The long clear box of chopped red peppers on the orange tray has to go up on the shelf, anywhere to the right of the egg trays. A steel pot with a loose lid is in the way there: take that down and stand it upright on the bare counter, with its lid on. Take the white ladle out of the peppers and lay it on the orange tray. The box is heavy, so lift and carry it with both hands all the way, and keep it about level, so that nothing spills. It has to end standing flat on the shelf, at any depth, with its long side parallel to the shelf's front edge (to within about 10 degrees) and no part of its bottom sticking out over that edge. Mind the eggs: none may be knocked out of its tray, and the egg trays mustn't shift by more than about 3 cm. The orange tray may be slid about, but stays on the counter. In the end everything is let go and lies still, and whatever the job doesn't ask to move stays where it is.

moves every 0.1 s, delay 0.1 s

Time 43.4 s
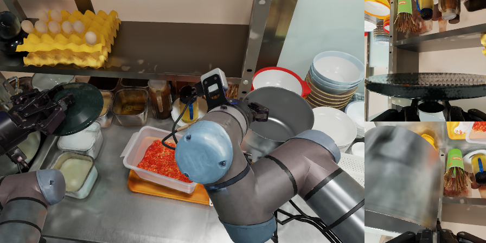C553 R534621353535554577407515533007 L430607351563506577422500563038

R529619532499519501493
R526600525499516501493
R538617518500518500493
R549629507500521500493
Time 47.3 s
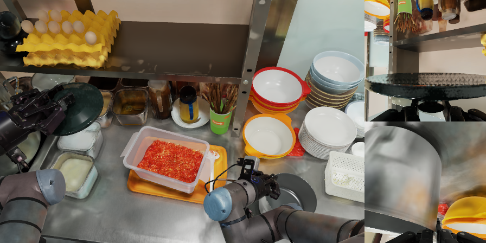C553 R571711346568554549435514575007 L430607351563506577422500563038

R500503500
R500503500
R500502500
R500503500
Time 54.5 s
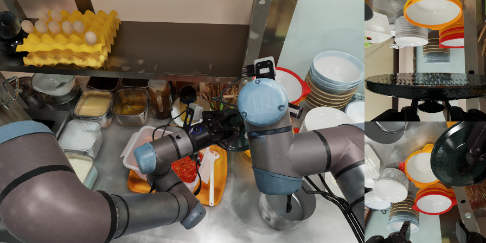C553 R557636366534571562413500549070 L545662365589507546454500589038

L588557425500510499490
L568545439500508499490
L566546432500508500490
L559545432500507500490
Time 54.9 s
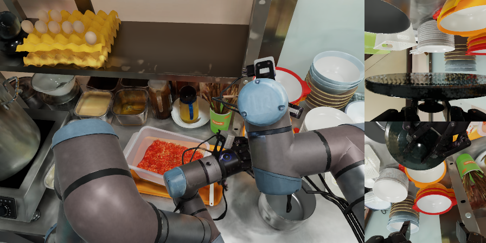C553 R557636366534571562413500549070 L562673350592506539461500592038

L554543431500507500490
L545539437500506499490
L533530451500505499490
L521520467500503499490
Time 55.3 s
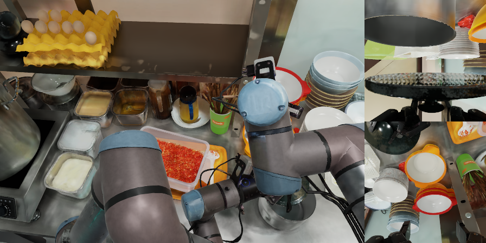C553 R557636366534571562413500549070 L574683334594506534466500594038

L512511481
L506506490
L503503495
L501501498
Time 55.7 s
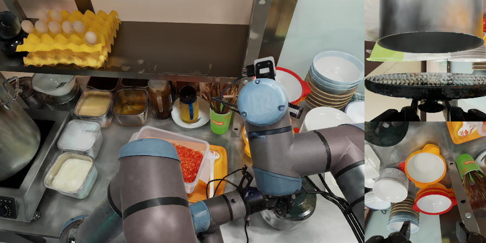C553 R557636366534571562413500549070 L578686328595505532468500595038

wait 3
L503505501
L505509502
L507512502
L508513503
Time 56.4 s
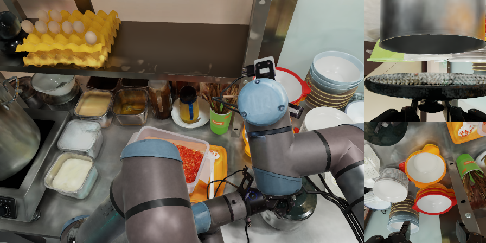C553 R557636366534571562413500549070 L579688328595505532468500595038

L507512503
L507512503
L506511503
L506510503
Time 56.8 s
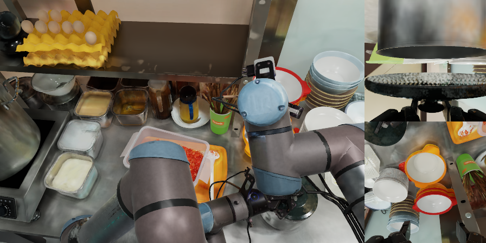C553 R557636366534571562413500549070 L581690328595505532468500595038

L505509503
L505508502
L505508502
L504507502
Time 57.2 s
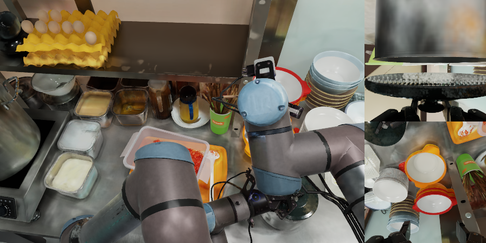C553 R557636366534571562413500549070 L582693329595505532468500595038

L504507502
L503506502
L503505502
L502504501
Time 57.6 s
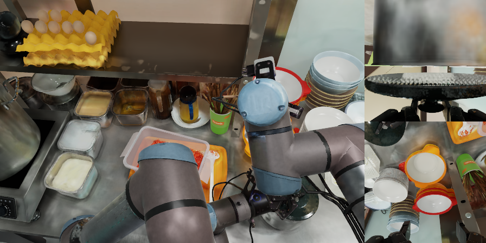C553 R557636366534571562413500549070 L583694329595505532468500595038

L501504501
L501504501
L500504501
L500504501
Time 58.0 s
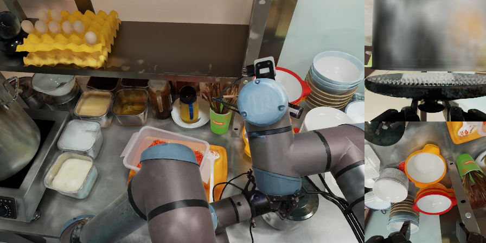C553 R557636366534571562413500549070 L583695329595505532468500595038

L500504500
L500504500
L500504500
L500504500
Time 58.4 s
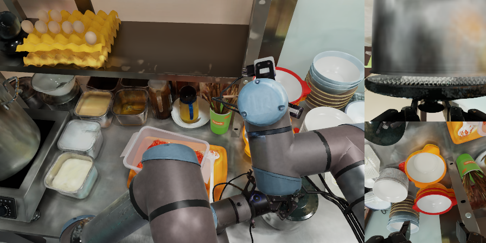C553 R557636366534571562413500549070 L583696329595505532468500595038

L500504500
L500504500
L500504500
L500503500
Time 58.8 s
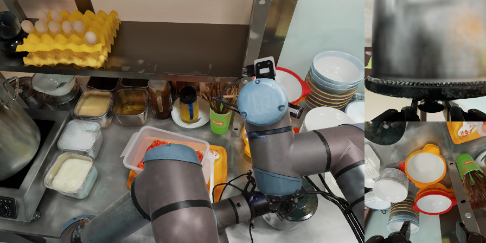C553 R557636366534571562413500549070 L583697329595505532468500595038

L501502500
hold
hold
hold
L500500500500500500532
